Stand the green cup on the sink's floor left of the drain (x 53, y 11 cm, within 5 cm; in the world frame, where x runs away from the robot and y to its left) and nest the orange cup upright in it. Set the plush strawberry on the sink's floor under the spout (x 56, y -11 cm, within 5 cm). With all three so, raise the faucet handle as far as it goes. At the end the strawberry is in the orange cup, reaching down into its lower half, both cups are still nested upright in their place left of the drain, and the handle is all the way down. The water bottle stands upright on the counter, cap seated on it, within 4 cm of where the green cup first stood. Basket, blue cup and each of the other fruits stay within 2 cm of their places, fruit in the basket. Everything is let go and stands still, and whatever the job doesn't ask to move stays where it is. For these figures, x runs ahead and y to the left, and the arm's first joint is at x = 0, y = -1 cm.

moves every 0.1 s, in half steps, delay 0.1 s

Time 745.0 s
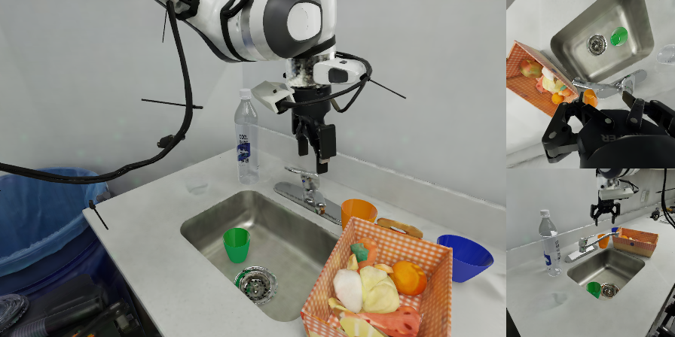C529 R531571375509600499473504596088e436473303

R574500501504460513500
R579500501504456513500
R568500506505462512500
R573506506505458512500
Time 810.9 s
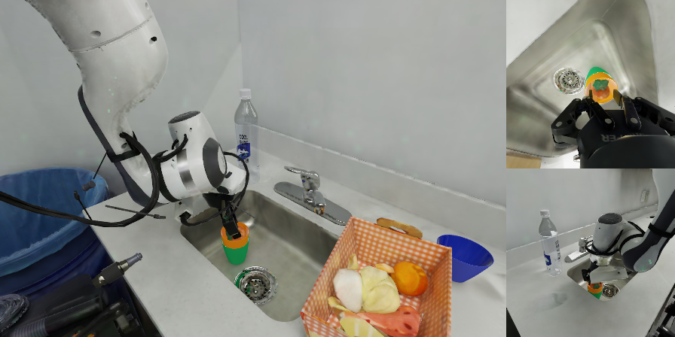C529 R485628390523597511478494597052e438481317

hold
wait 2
R499456501
R498414504
R494384517503496492536
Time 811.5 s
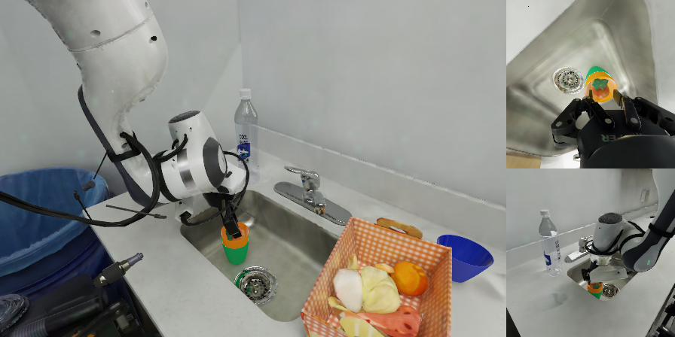C529 R485627391524596513478493597052e437480317

R492366521504490483536
R483372529503486473533
R473386533504482466524
R468398542505482461514
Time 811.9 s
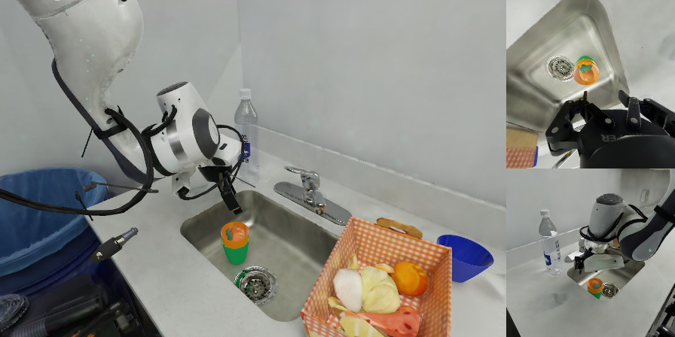C529 R485610399531593519472489596078e431474311

R469406547506484459505
R478406553508484458500
R486402562509484457500
R490400566511484455500
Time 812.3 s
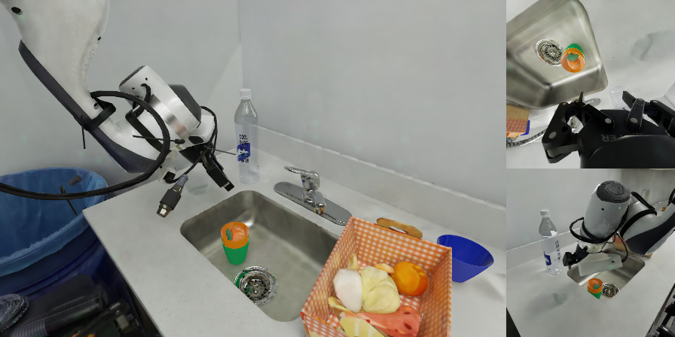C529 R480598409546584528460491591088e424471309

R491400570511484455500
R491400570511484455500
R491398570512484454500
R501388561510488464500
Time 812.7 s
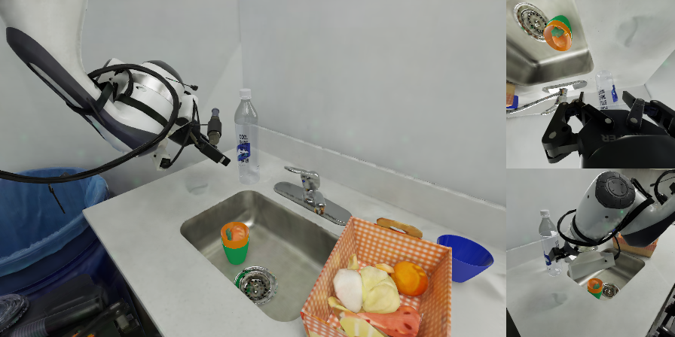C529 R477585420559571539449496586088e419470308

R509378551508492474500
R514404530504498483500
R512436511499500487500
R507468496496500493500
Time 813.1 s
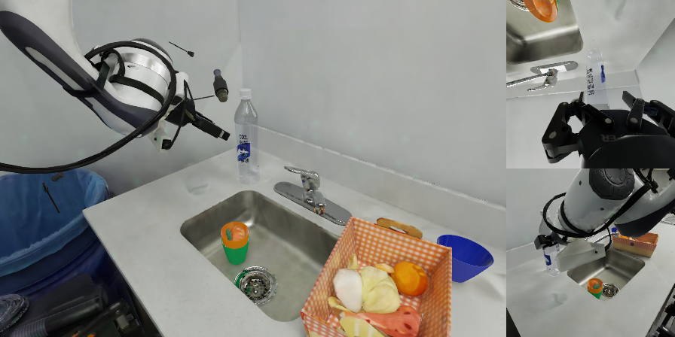C529 R477570429565561546445496583088e417469306

R502488490495502494500
R502492490493502495500
R502492490493502495500
R501492489493500495500
R501492489494500497500
R501492489494502497500
R501492489494502497500
R501492489494502497500
R501492489494502497500
R501492489494502497500
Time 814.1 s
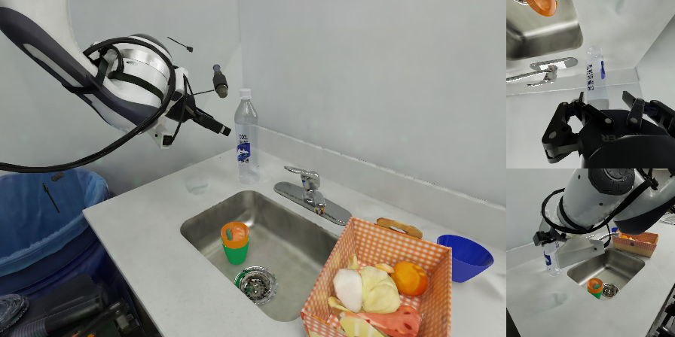C529 R478569429566560546445497583088e417469306

R499492490494502497500
R500494492
R500496492
R500500492
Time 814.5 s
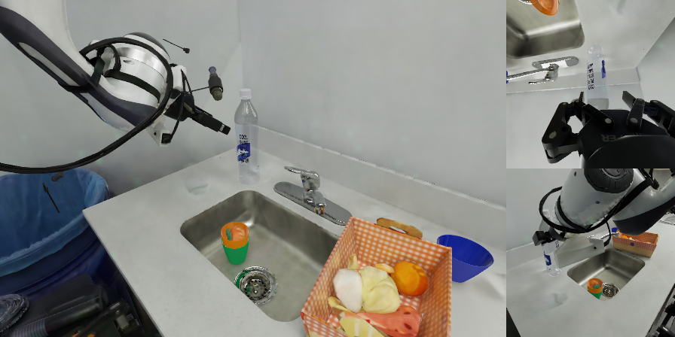C529 R478568429567560544445499584088e416468305

R500500492
R500500492
R500500492
R500500492
R500500492
R500500492
R502500493
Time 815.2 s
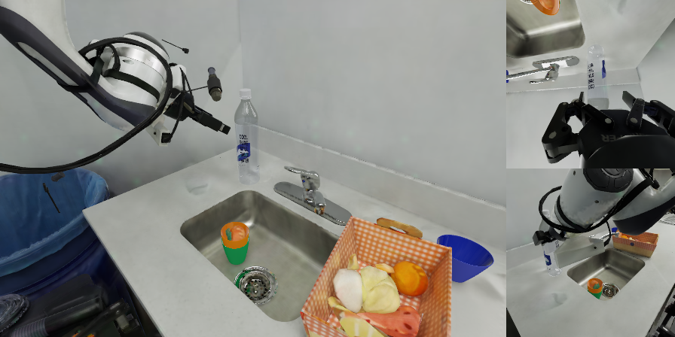C529 R478568429567560544445500584088e416468305

R502502493
R502500496
R500502497
hold
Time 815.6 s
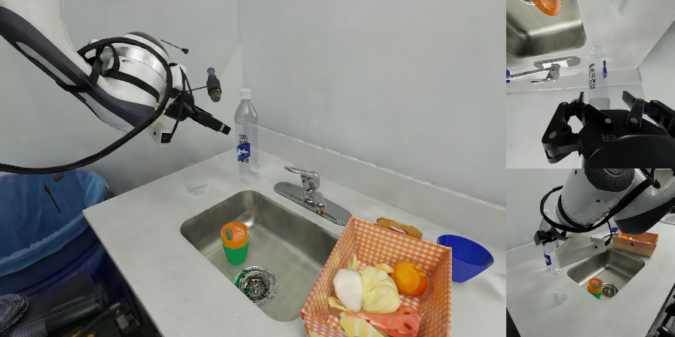C529 R478568428567560544446500584088e416468305

hold
R521508514
R543514526
R558516540
R568518554
R551520553
R547520557501494501500
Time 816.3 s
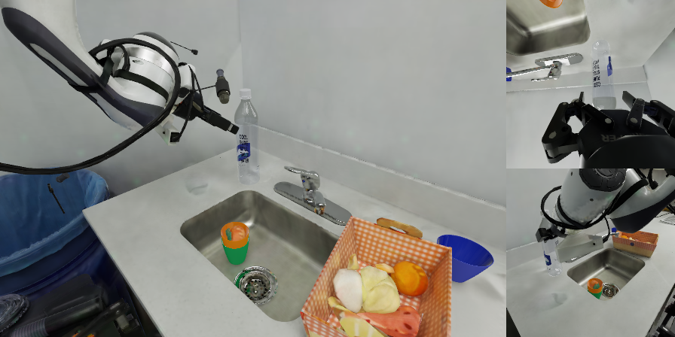C529 R485568429569560542447501585088e418469307

R543520556503494503500
R541516554503494503500
R532514547501494501500
R529514544501494501500
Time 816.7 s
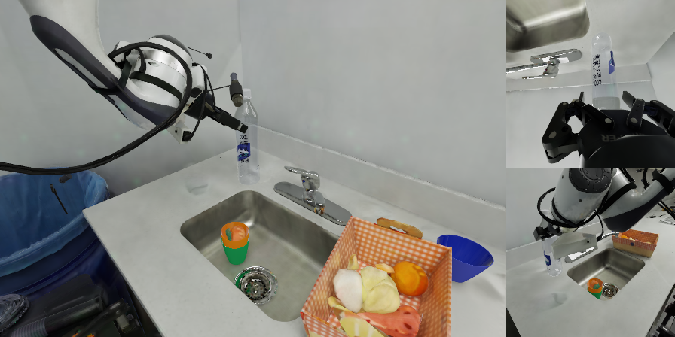C529 R490569433569560542448501585088e421472311

R525514542501494501500
R525514539503494503500
R524514538503494503500
R525514537503494503500
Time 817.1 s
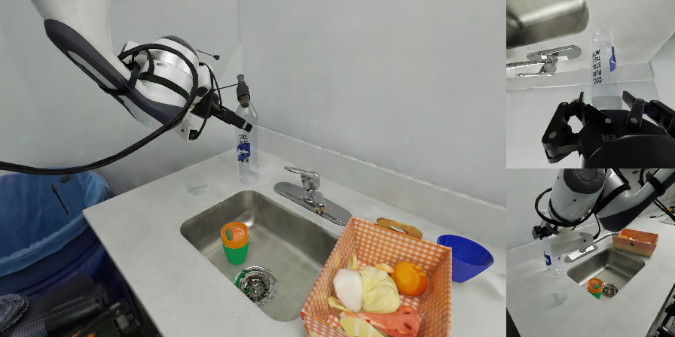C529 R493569435569559542447501585088e423473313

R525514537501494501500
R522514536501494501500
R518514532
R513514529500494503500
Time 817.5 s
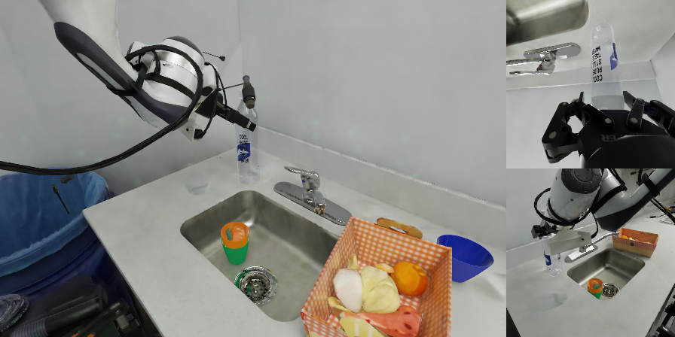C529 R496569437569559542447501585088e424474314

R510514526501494504500
R506514524503496503500
R506512524
R506514524
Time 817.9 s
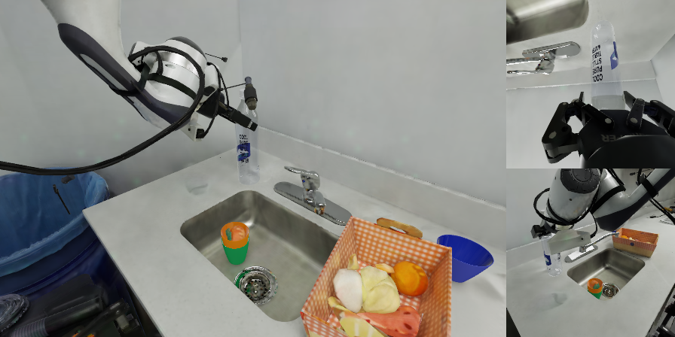C529 R496569437568559542447501585088e425474315

R506512524
R505512523
R505512523
R505512523
R505512523
R505512523
R506512522
R505510517
R502506511
R500500508
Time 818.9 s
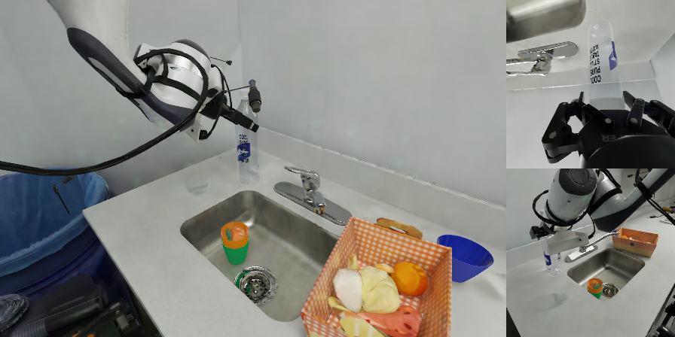C529 R497571439567560543446500584088e426476317

R498498504
R497496503
R497496503
R497498503
R497498503
R497498503
R497498503
R497498503
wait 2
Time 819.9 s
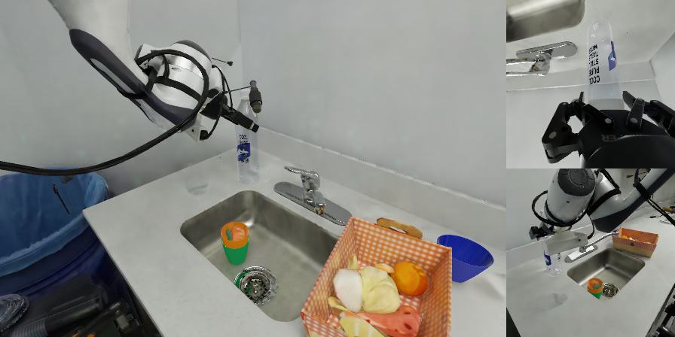C529 R497571440567560544446500584088e426476317

hold
hold
hold
R501498499500500500460
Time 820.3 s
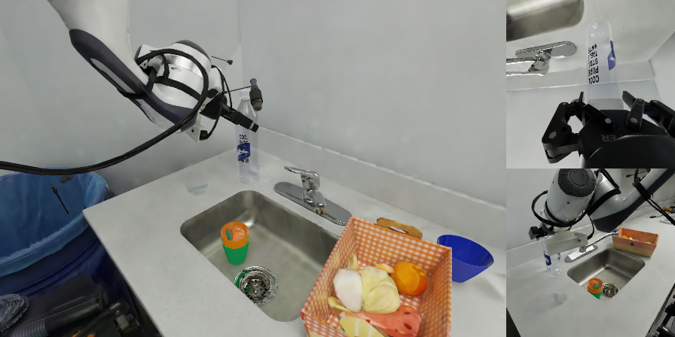C529 R497571440567560544445500584088e426476318

R500498500500500500460
R500500500500500500460
R499500499500500500460
R499502499499500501460
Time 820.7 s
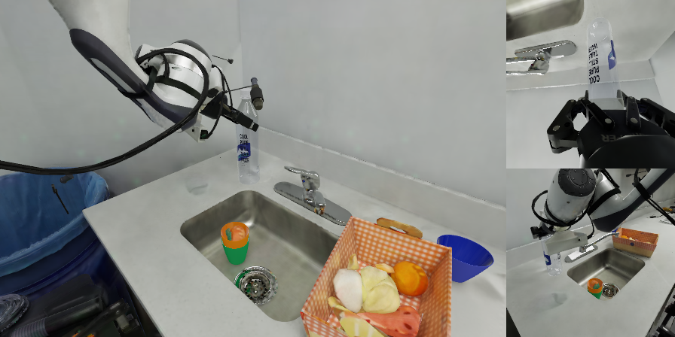C529 R497571440567559544445499584067e426476318

R497502497499500501460
R497502497499500501460
R497502497499500501460
R497502497
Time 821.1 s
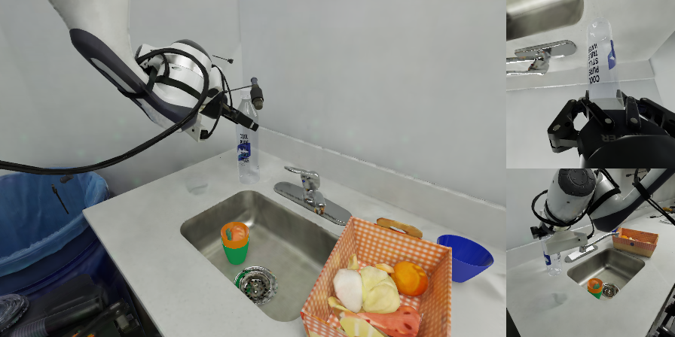C529 R497571440567559544445499584066e426476317

R497502497
R497502497
R497502497
R497468497
R497434497
R469414496500492500490
R445394496500482497490
R421402491503476494490
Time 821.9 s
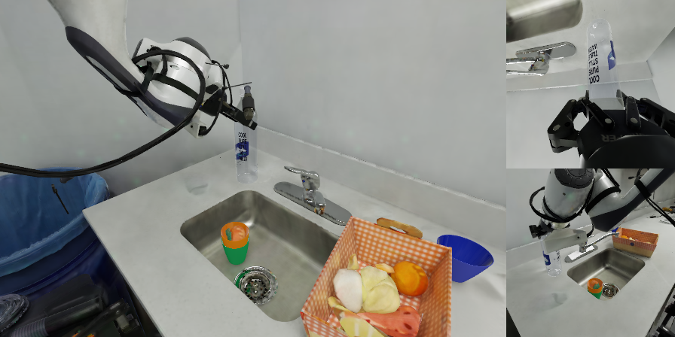C529 R495569441565562544444499583066e425475316

R407418481502474493490
R415438475502478493490
R414452473502476493490
R412454474502474493490
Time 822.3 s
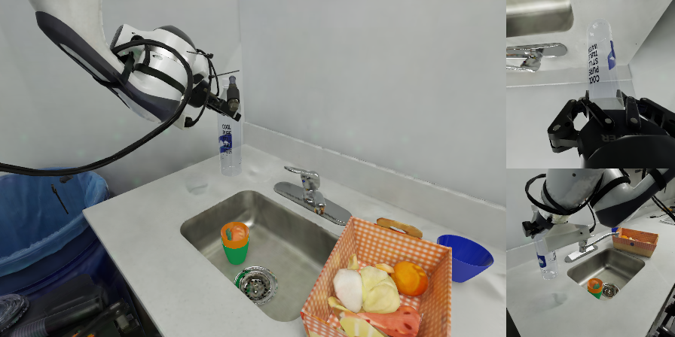C529 R482563442558563552434498575066e422472311

R422452479503478492490
R419450479505478490490
R413448482506476492490
R420448483507478493490
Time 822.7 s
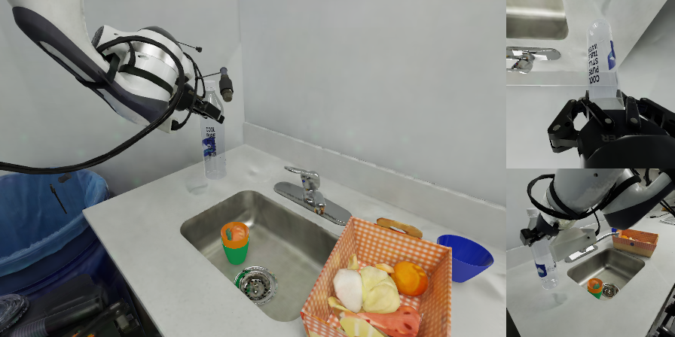C529 R469565440551563558425499566066e419470308

R417448483507478493490
R417448483509478492490
R424448485509480492490
R424460485509480492490
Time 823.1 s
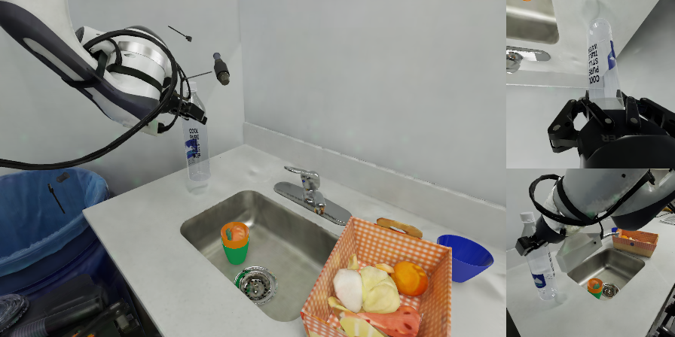C529 R456565439543564564417499556066e416468305

R430468488509482495490
R444470489509486495490
R466480493509492495490
R486484496510496493490
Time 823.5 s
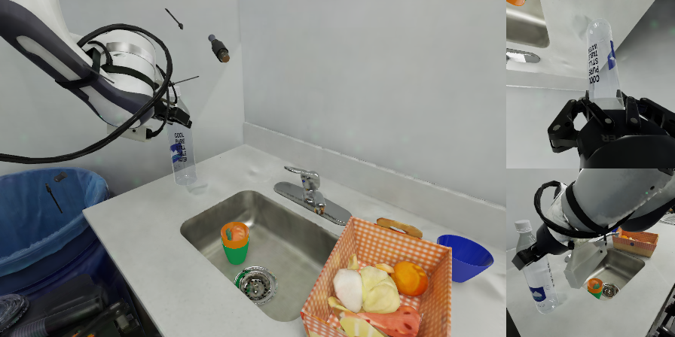C529 R445568438536564568412499547066e415468304

R499486499510500493490
R503480503509502495490
R504478504509502495490
R501480501509502495490
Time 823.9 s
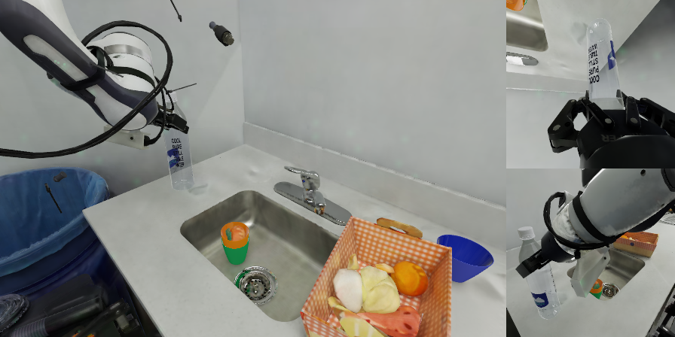C529 R443570436535563569411499546066e415468304

R500486500509502495490
R500486500507502493490
R499490499506504495490
R497494494506504495490
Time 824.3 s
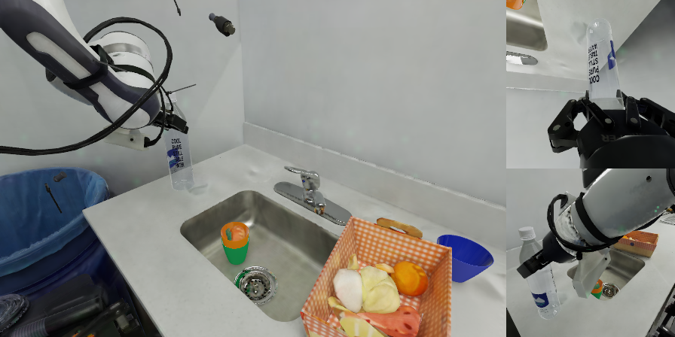C529 R443570436535562570411499545066e414468304

R498498491506504495490
R496500490504504496490
R498500491504504496490
R498500491504504496490
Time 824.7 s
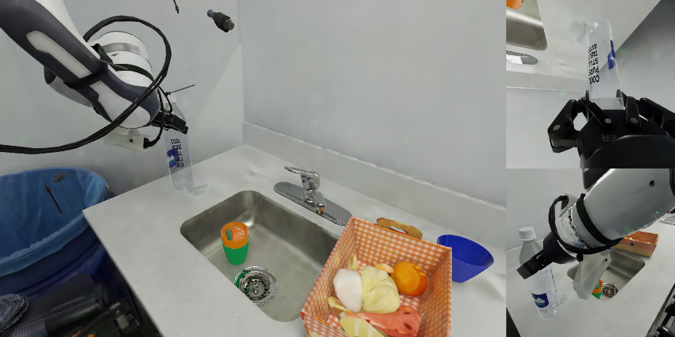C529 R443570436535562571411499545066e414468304

R498500491504504496490
R498500491503504497490
R499500493
R499500493
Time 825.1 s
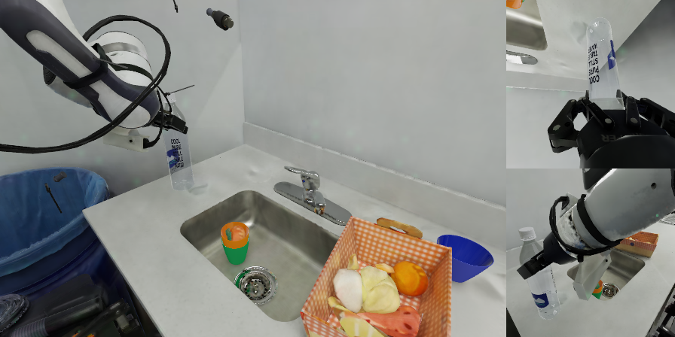C529 R443570436535561571411499545066e414468304

R499500493
R499500493
R499500493
R499500493
R499500493
R500500494
R502500496
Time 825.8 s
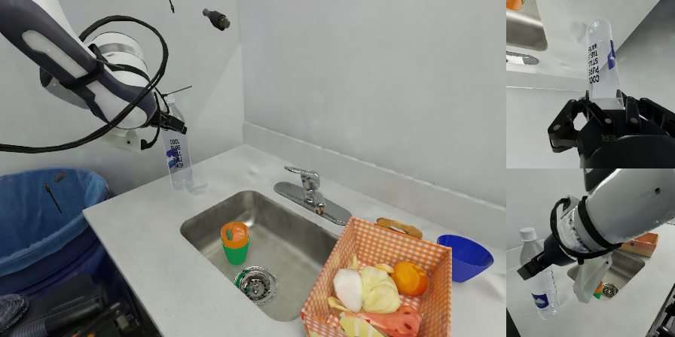C529 R443571435537560571412499547065e413467303

hold
hold
hold
hold
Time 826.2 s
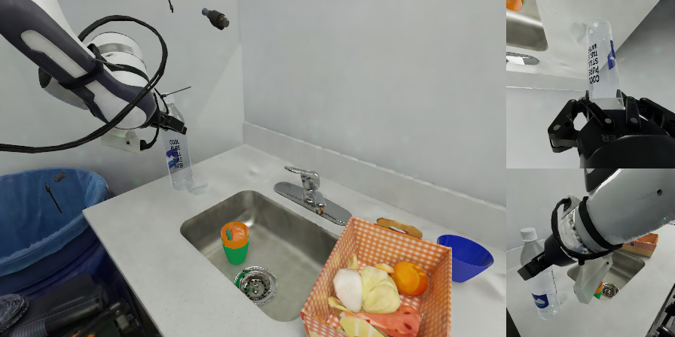C529 R442571435537560571412499547065e413467303

hold
R501498499500500500522
R499498499500500500522
R499498499500500500522
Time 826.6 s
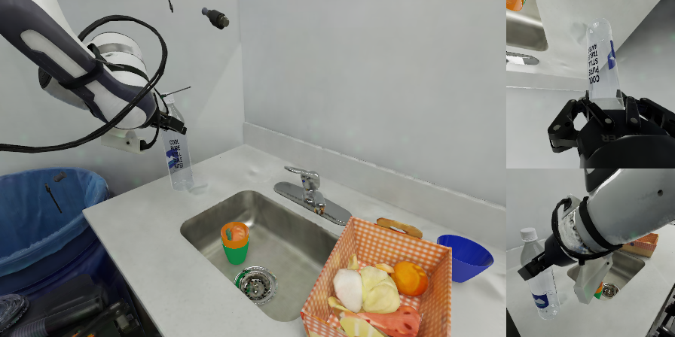C529 R442571435537560571412499547069e413467303

R500496500501500499516
R487486477501500499507
R473478452
R474476453
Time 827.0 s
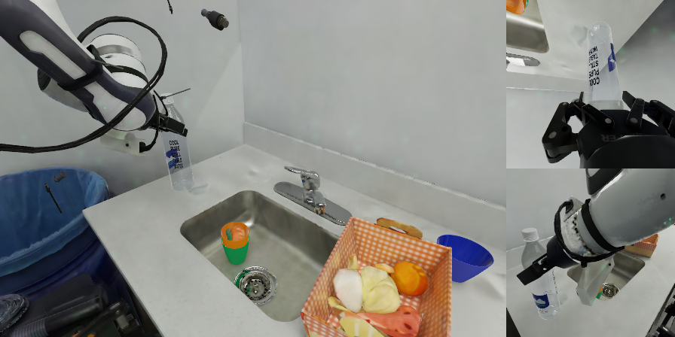C529 R442572433537561570411500546087e413467302

R470470443
R472468442
R473470443
R478474458
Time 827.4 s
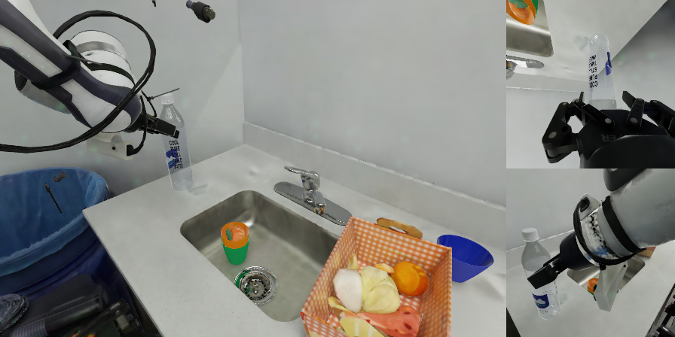C529 R438570426537561571411501546087e409465295

R479476465
R479478471
R479482473
R480482478
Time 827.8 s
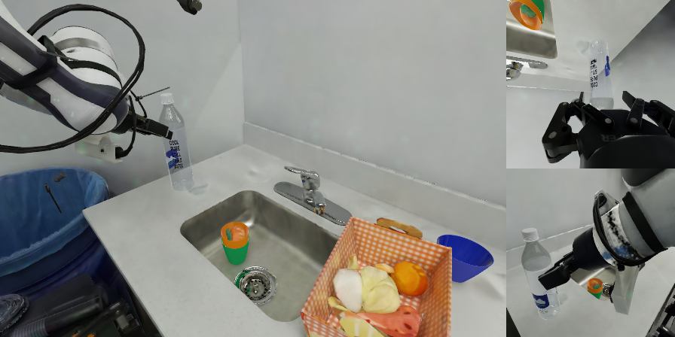C529 R435568420537560571411501546087e406464289

R483482481
R484482482
R484482485
R484482485
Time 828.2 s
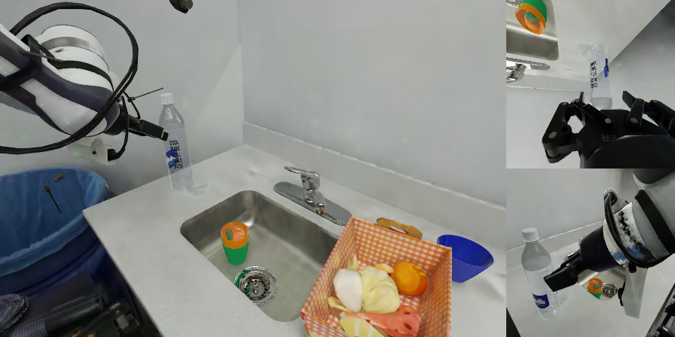C529 R434567417538560571411501546087e404464285

R485484489
R487486495
R489486499
R491488502
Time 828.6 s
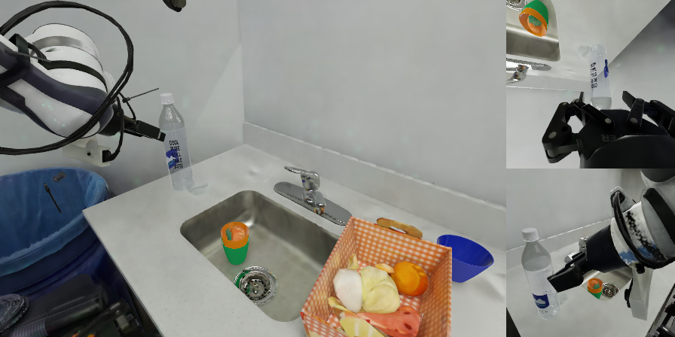C529 R433567414538559571412501547087e403463283

R491488505
R491488505
R491488505
R491488505
R491488505
R491488505
R493490504
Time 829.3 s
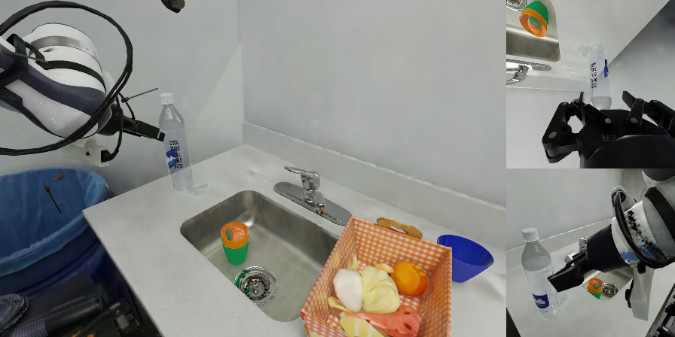C529 R433566414538559571412500547087e403463282

R496492504
R497496503
hold
hold
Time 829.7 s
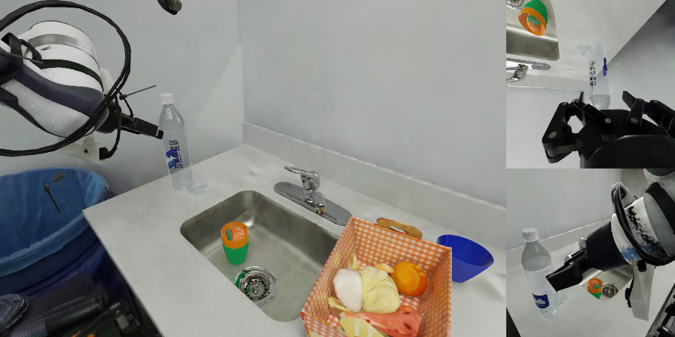C529 R432565415538559571412500547087e403463282

hold
hold
hold
hold
hold
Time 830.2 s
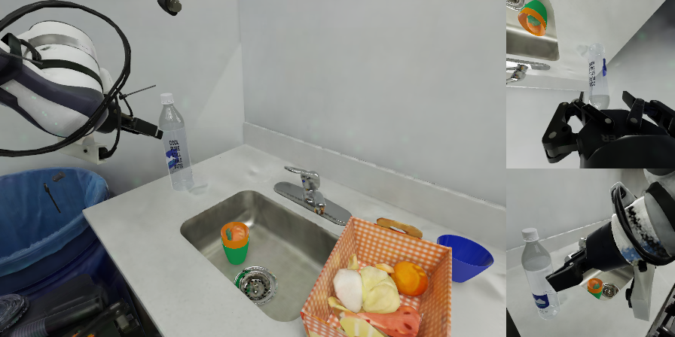C529 R432565415538560571412500547087e403463282

hold
hold
hold
hold
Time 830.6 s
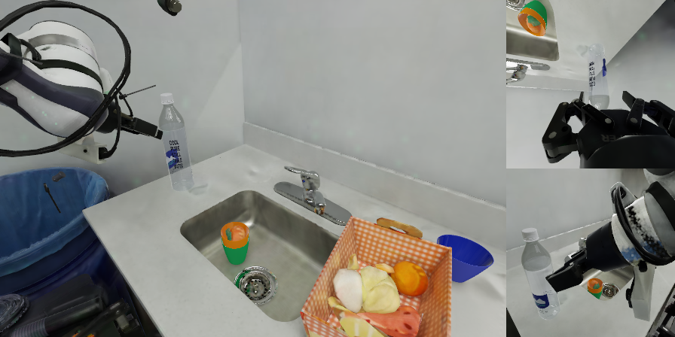C529 R432565415537560571412500547087e403463281

hold
hold
hold
hold
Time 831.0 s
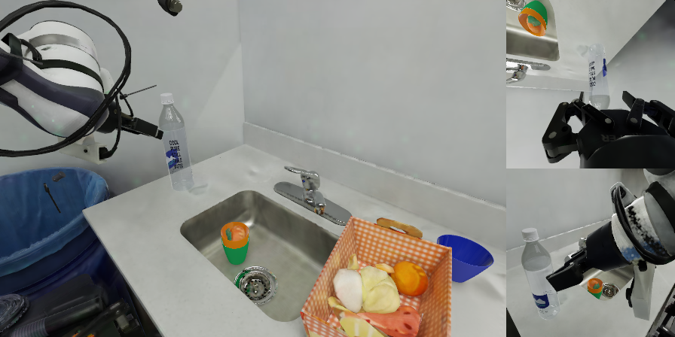C529 R432565415537560571412500547087e403463281

done
